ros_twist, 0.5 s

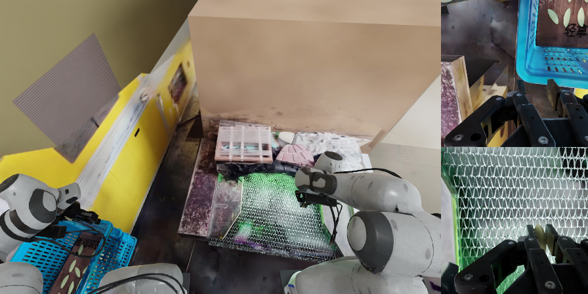R 344 -354 105, -18 13 -98, 19 98 9, 18. L 227 564 280, 2 -23 -97, 17 96 -22, 32. Camera -77 33 1129, 62 1 -79, -2 -100 -3

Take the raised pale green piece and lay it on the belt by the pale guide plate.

right_twist: {linear: {x: -0.013, y: -0.074, z: -0.103}, angular: {x: -0.15, y: 0.03, z: 0.00}}
right_gripper: {position: 0.000}
left_twist: {linear: {x: -0.065, y: 0.114, z: -0.054}, angular: {x: 0.25, y: -0.05, z: 0.05}}
left_gripper: {position: 0.032}
